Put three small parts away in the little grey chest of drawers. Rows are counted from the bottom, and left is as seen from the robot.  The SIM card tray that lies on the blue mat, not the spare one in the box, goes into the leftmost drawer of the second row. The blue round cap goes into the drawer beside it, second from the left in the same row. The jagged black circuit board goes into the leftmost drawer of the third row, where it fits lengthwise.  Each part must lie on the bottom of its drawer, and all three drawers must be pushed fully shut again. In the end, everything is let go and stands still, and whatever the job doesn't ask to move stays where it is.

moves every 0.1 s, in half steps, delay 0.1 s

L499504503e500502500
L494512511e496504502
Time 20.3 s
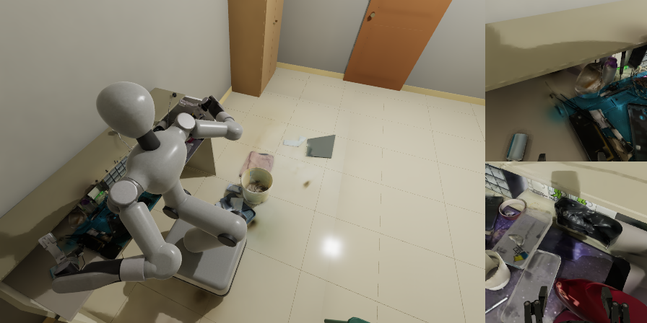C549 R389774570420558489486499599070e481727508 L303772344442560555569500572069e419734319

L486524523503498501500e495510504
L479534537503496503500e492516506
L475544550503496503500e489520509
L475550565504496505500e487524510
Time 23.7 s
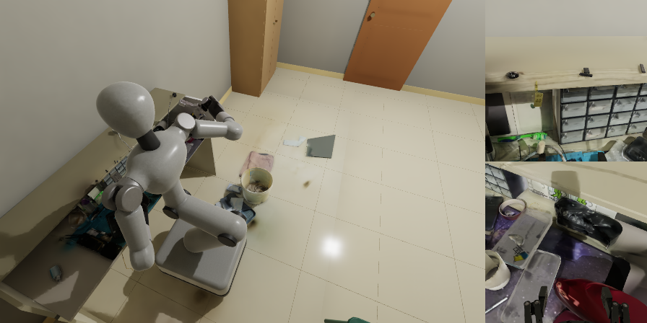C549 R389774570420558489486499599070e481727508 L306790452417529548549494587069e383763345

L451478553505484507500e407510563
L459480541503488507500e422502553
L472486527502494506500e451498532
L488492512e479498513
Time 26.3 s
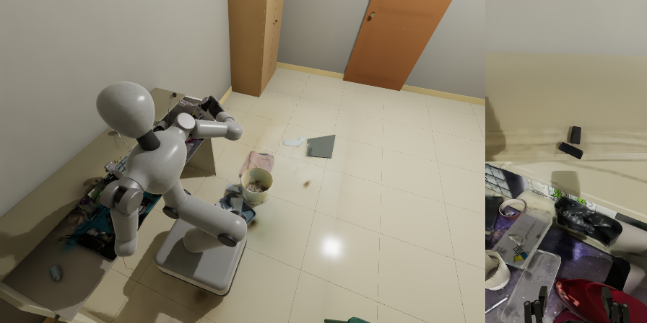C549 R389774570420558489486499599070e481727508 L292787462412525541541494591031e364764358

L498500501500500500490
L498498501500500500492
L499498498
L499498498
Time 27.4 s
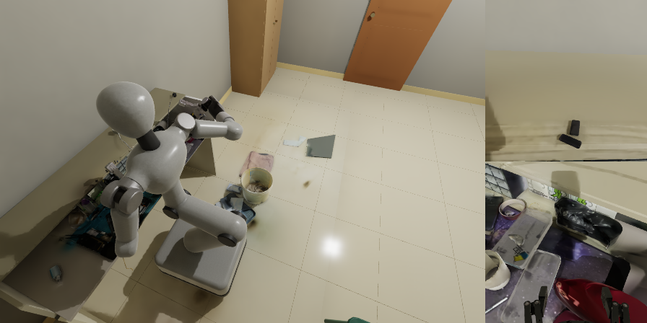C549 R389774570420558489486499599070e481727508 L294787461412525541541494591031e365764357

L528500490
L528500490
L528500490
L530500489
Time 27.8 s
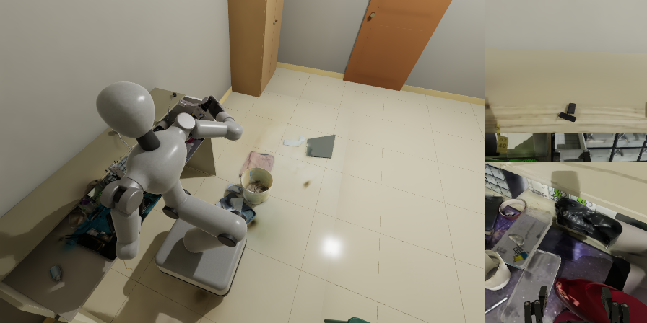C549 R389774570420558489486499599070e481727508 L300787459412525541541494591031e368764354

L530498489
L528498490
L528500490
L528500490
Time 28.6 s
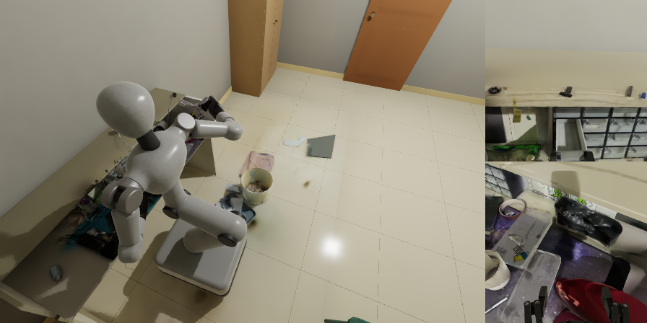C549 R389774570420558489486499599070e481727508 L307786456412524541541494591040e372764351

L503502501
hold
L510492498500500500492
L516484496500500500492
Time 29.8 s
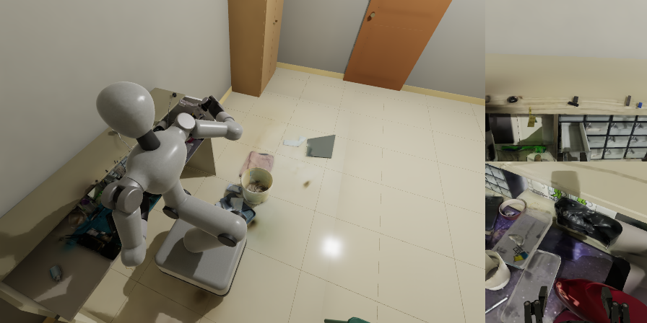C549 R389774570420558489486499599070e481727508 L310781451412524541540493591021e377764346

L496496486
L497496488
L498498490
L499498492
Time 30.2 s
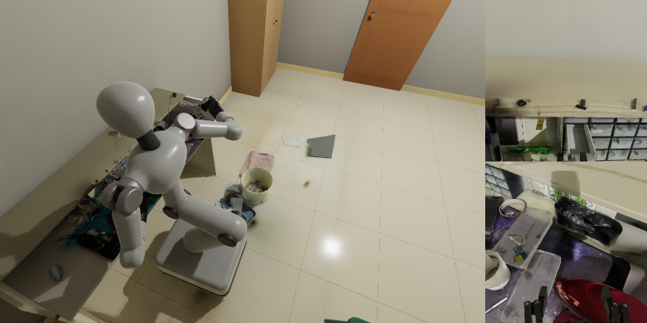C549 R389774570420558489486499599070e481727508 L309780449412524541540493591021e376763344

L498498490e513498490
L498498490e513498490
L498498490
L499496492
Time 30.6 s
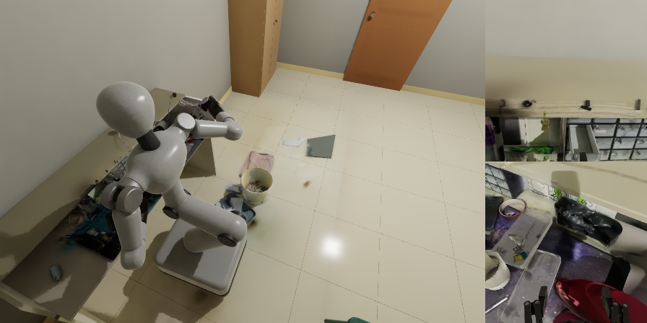C549 R389774570420558489486499599070e481727508 L309779448412524541540493591021e378762343

L498498490
L498498490
L498498490
L499498492
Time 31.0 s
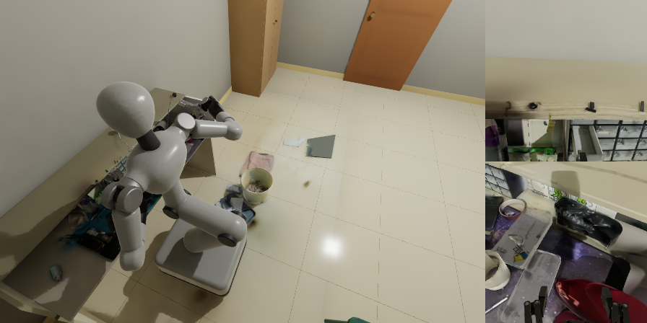C549 R389774570420558489486499599070e481727508 L308778446412524541540493591021e378762341

L499498492
L498498496
hold
hold
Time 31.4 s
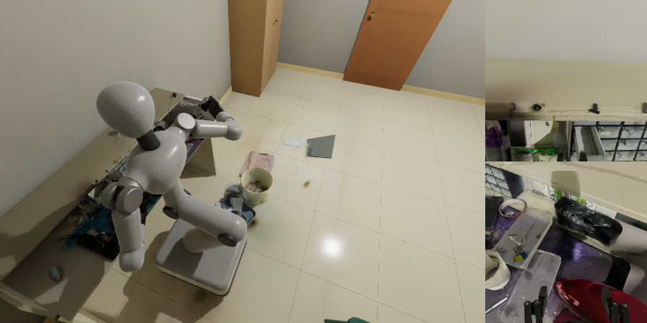C549 R389774570420558489486499599070e481727508 L308778445412524541540493591021e377761340

hold
L497504499497502499500e498498494
L496512500497508499500e495494487
L488520498496514502500e488488477
L482530494493518503500e482484468
L478540490489522505500e479478461
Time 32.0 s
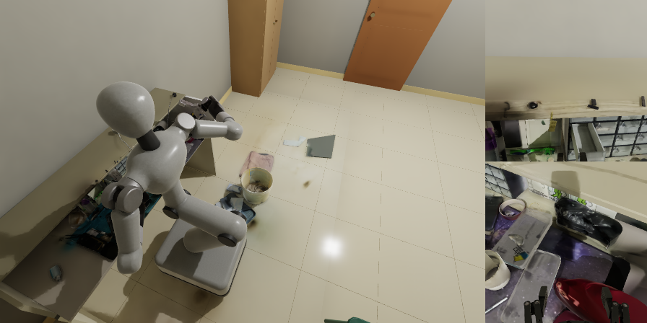C549 R389774570420558489486499599070e481727508 L307782446416525548549496587021e375759336

L476544484488526503500e475472456
L473548477486530502500e472464449
L471548467486532502500e469458448
L470546456486532502500e468452446
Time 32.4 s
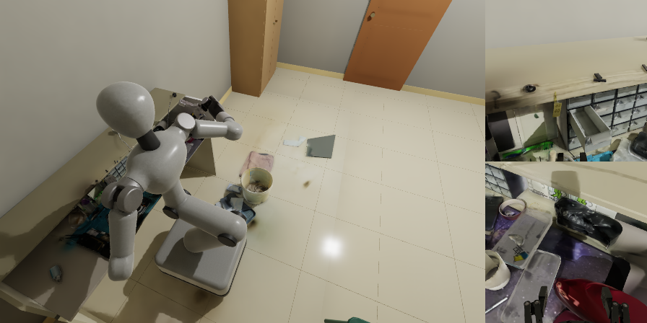C549 R389774570420558489486499599070e481727508 L303791443429529564567502574021e370752327

L471542447483534501500e469448448
L470536441483534501500e470444450
L472528434485530500500e471442453
L475520430484528498500e474442459
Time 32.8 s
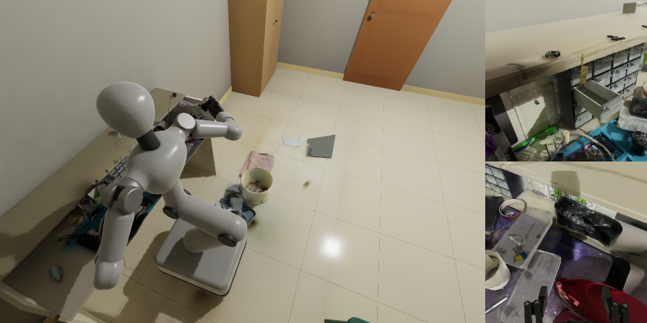C549 R389774570420558489486499599070e481727508 L299799433447537576584508554021e365742317

L477512431484528498500e478444464
L479502435487524499500e480446469
L483498440488520498500e483452475
L488496451490516498500e487460479
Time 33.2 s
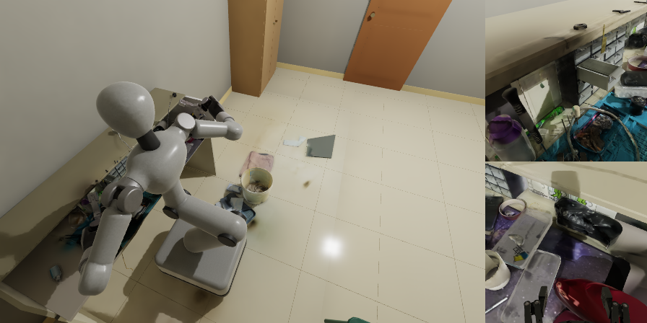C549 R389774570420558489486499599070e481727508 L297800421463545581592510537021e361732311

L488496462493512499500e490470487
L492496477496508500500e494482492
L493498490e498492496
L497498497
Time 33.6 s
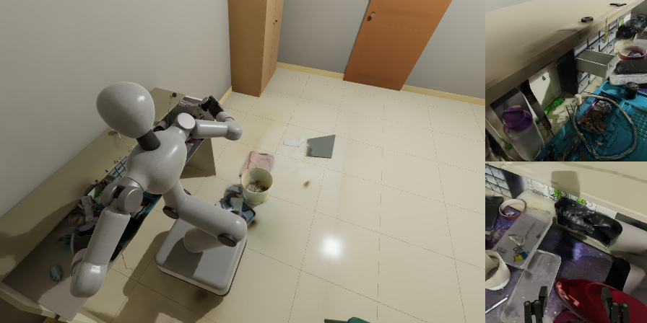C549 R389774570420558489486499599070e481727508 L296800416468548582595510531021e359728309

hold
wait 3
L489504505502498499500
L479506511504496498500
L476508515506494498500
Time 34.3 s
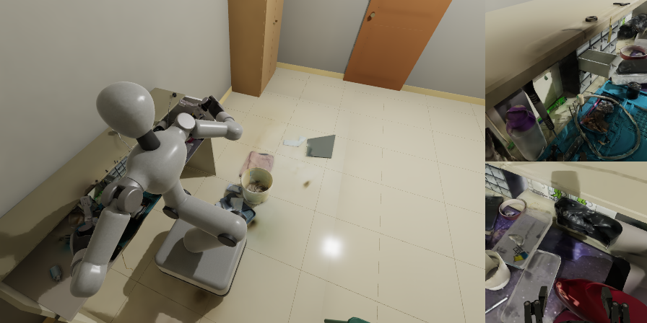C549 R389774570420558489486499599070e481727508 L294800416468548581594510532021e359729309

L478508514506496498500
L483506512
L483504512502496499500
L485506511502496499500
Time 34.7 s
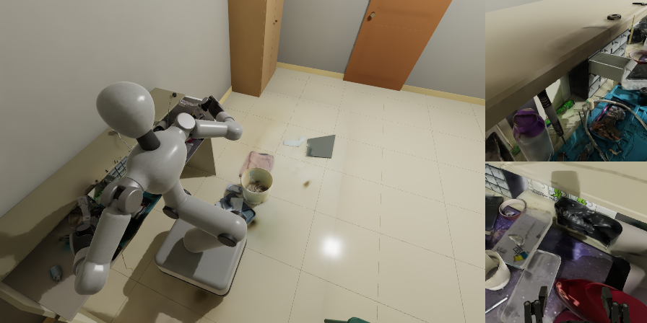C549 R389774570420558489486499599070e481727508 L289801418466546582593508535021e358733313

L487508510504498498500
L487506510
L487504510504498498500
L489504509
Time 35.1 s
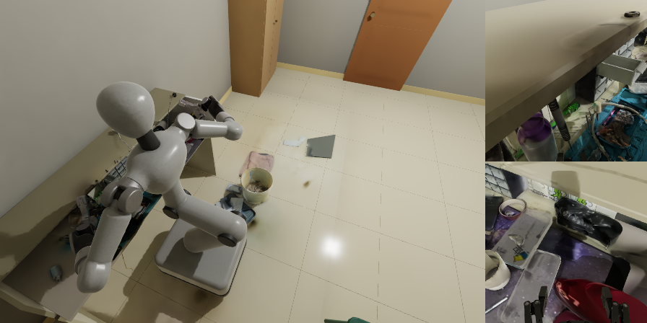C549 R389774570420558489486499599070e481727508 L286802420465545582593506536021e358736315

L492506508502498499500
L492504508
L493504505
L497506503
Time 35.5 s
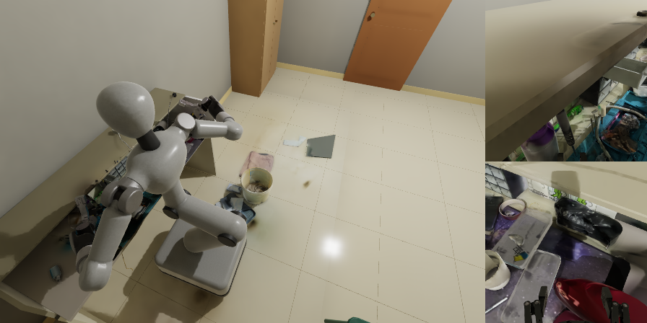C549 R389774570420558489486499599070e481727508 L285803421464544582593506537021e357738316

L499508503
L501510502
L499510503
L501510502
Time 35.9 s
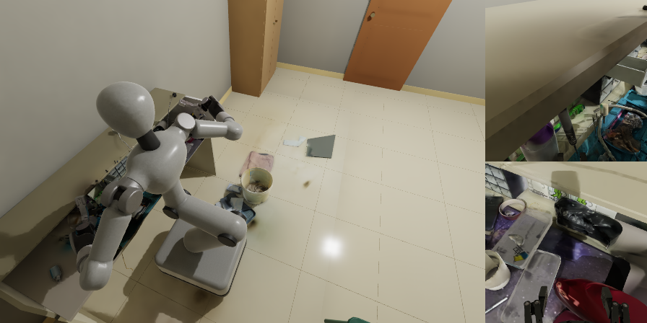C549 R389774570420558489486499599070e481727508 L284805421464544582593506537021e357739317

L502510504
L502510504
L500510504
L499510503
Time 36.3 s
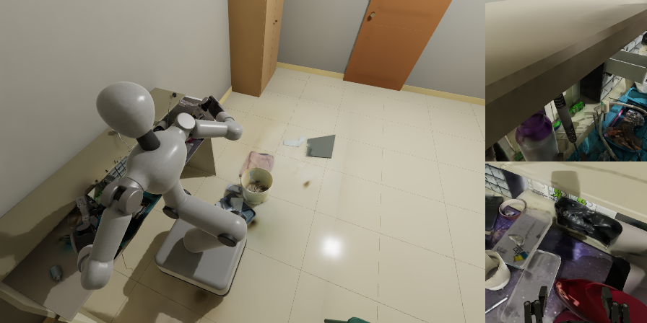C549 R389774570420558489486499599070e481727508 L284806421464544582593506537021e357739318

L501508502
L503506501
L503506501
L503506501
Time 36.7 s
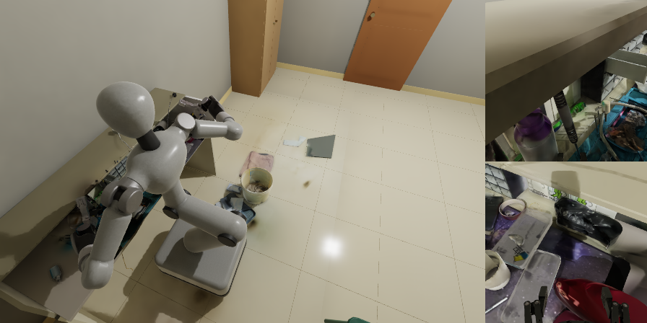C549 R389774570420558489486499599070e481727508 L283806422464544582593506537021e357740319

L504506498
L502504499
L502504499
L502504499
L502504499
L502504499
L502504499
L502504499
L502504499
L502504499
L502504499
L502502499500498500495
L504502500500498500495
L504502500499500498495
L504502500501502497495
L504502500501500497495
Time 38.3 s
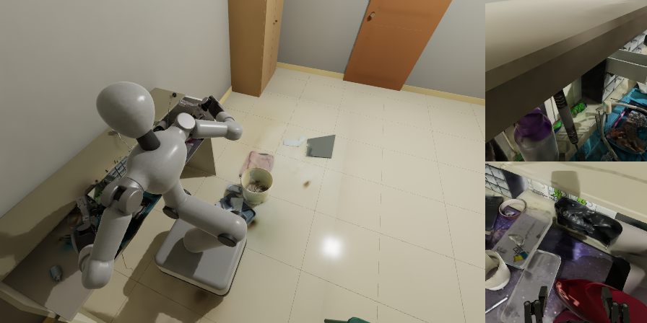C549 R389774570420558489486499599070e481727508 L284806422464543582592506538015e357740319

L501502497500500500495
L502502499500500500495
L502500499500500500495
hold
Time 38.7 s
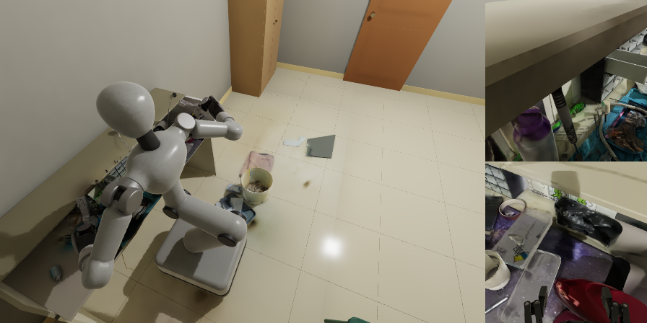C549 R389774570420558489486499599070e481727508 L284807422463543582592506538010e357740319

hold
hold
hold
L500498500
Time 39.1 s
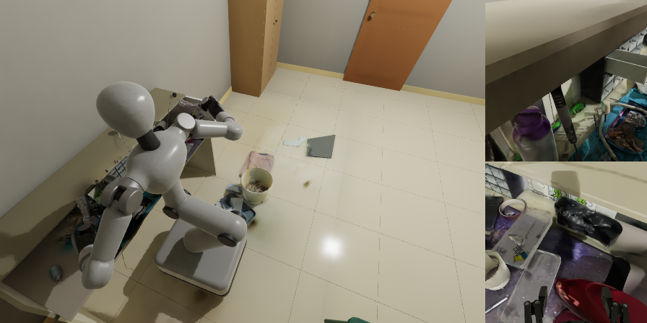C549 R389774570420558489486499599070e481727508 L284807422463543582592506538010e357740319

L497496499
L496494500
L496492500
L494490501
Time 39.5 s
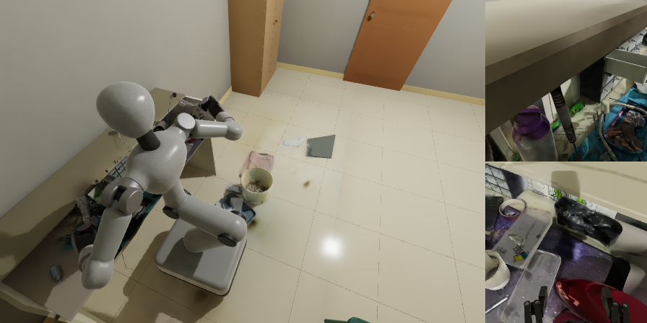C549 R389774570420558489486499599070e481727508 L284807422464544582592505538009e357740318

L492488501
L492484501
L492480501
L492482501
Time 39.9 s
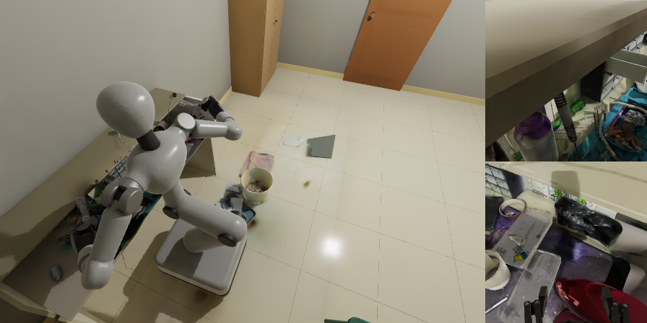C549 R389774570420558489486499599070e481727508 L284806421464545582592505538009e357740318

L494488502
L494490502
L494490502
L494490502
L495490504
L495490504
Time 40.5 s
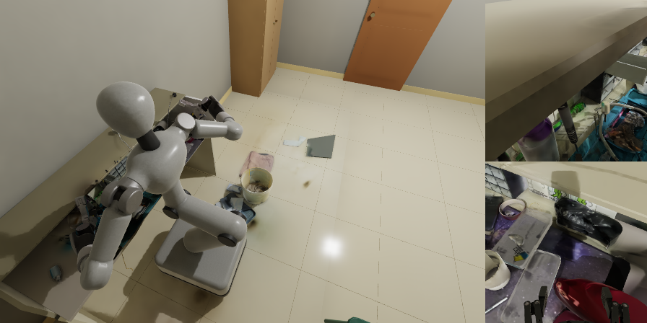C549 R389774570420558489486499599070e481727508 L284805421464544582592505538009e357739318

L494494502
L496496500
hold
hold
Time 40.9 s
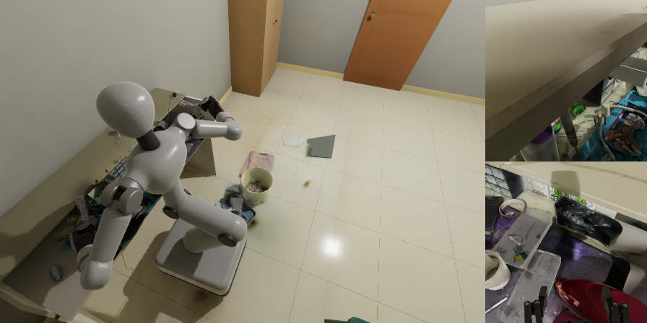C549 R389774570420558489486499599070e481727508 L284804422464544582592505538009e357739317

hold
L500492500
L504484498
L514482496
L523486497
L526488495
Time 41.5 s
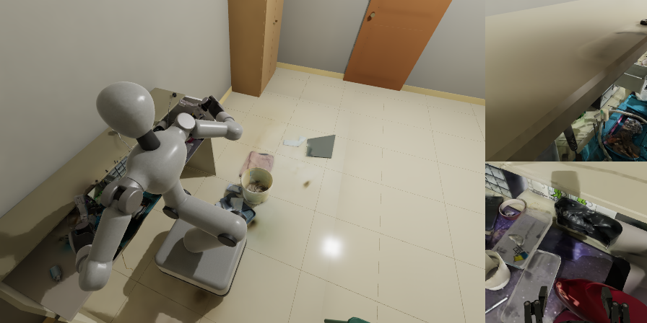C549 R389774570420558489486499599070e481727508 L285801422463543582592506538009e357737315

L526488495
L526488495
L527488497
L526488495
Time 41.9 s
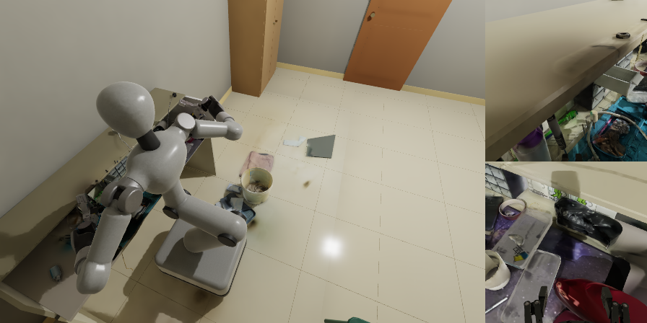C549 R389774570420558489486499599070e481727508 L289798421463543582592506538009e359734313

L528488495
L526488495
L516494497
L506498499
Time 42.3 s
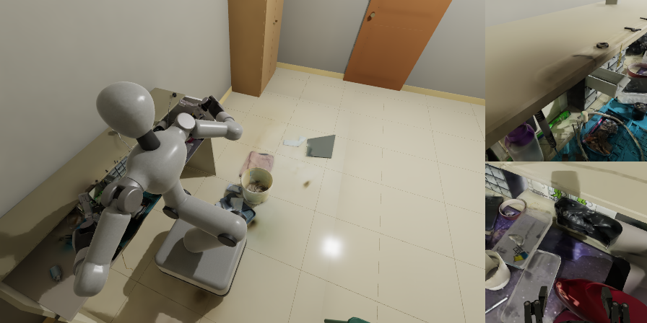C549 R389774570420558489486499599070e481727508 L294795420464543582592506538009e360730310

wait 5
L501502502e500502500
L501502508501496502500e502508504
L502504521502490504500e504516509
L508504534502488506500e504526516
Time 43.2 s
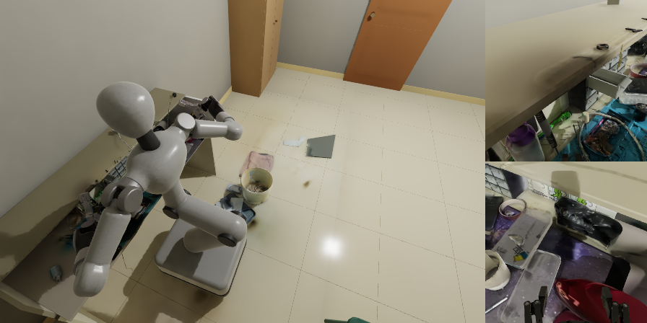C549 R389774570420558489486499599070e481727508 L293795421461543581591507541009e360731310

L509500542505484507500e506532519
L508492549506482508500e506538524
L514486553506480508500e507542527
L515476555508478509500e509544531
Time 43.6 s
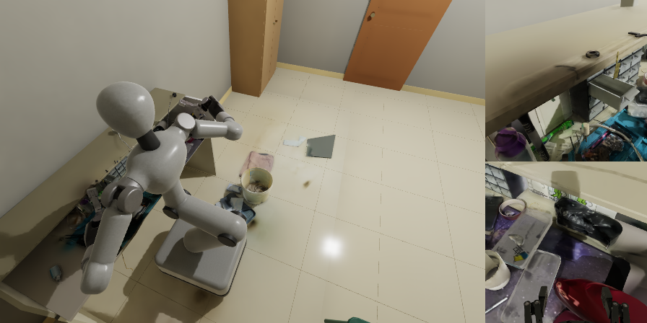C549 R389774570420558489486499599070e481727508 L294795428448539576584511552009e361737314

L518468553511476511500e509544535
L519458550511476511500e509542537
L521452545511476511500e508542540
L523446538513476510500e508538540
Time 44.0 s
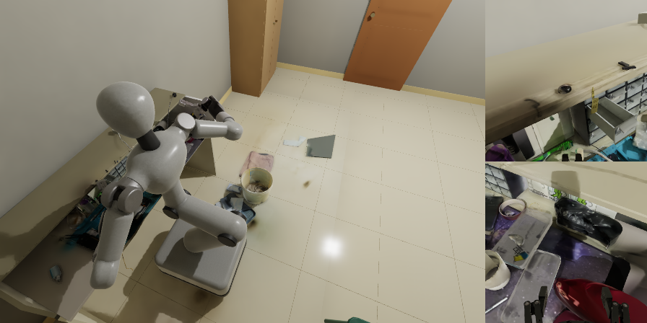C549 R389774570420558489486499599070e481727508 L296787437429528565570514570009e363746322

L524444531512476508500e508536538
L524444525512478508500e507532536
L521448519511482506500e506526534
L519458514509486505500e505520528
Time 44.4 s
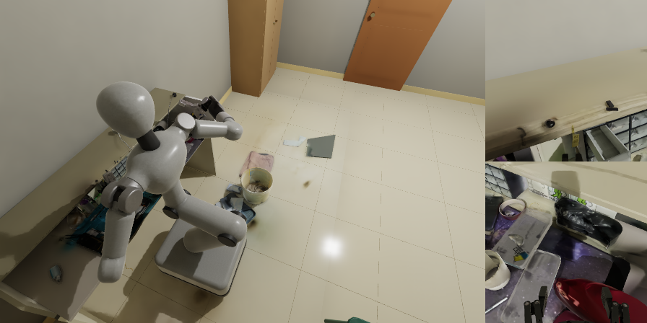C549 R389774570420558489486499599070e481727508 L300776441418519554556512582009e365752328

L515464509506488504500e503516523
L509478507505494502500e502510514
L505490507e501504506
L502498504
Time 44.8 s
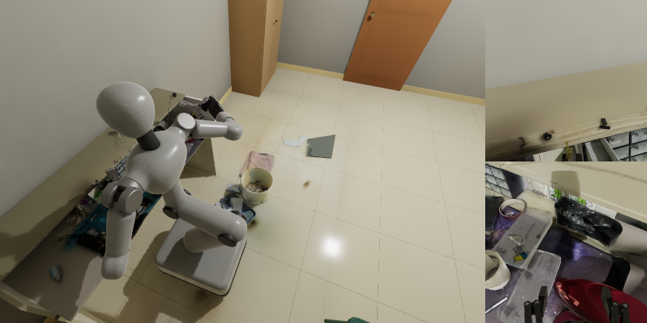C549 R389774570420558489486499599070e481727508 L302772442415516550551511585009e366754331

L503498503
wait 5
L502506510
L506514519
L508514518
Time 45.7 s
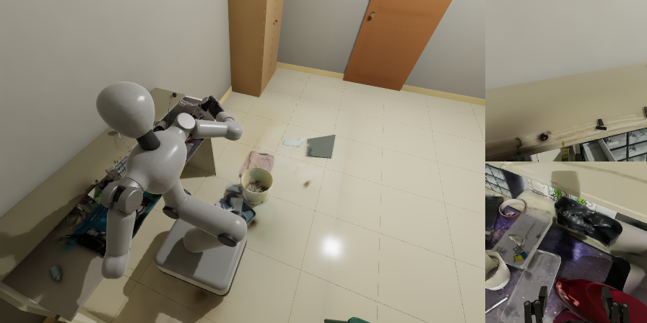C549 R389774570420558489486499599070e481727508 L303773444415516550552510585009e366756333

L500508520
L490502524
L488500527
L488502527
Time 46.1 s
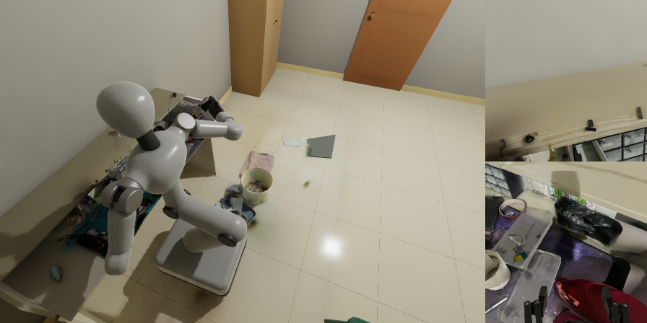C549 R389774570420558489486499599070e481727508 L302773448415515550552510585009e366758337

L488502529
L491502519
L491502519
L490504522
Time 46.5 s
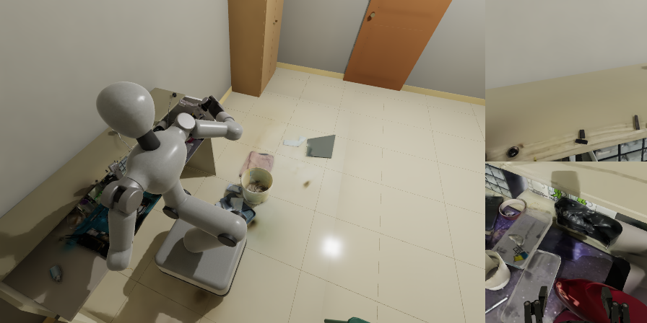C549 R389774570420558489486499599070e481727508 L300774453415516550552510585009e365760342

L488502529
L488502529
L488502529
L493502518
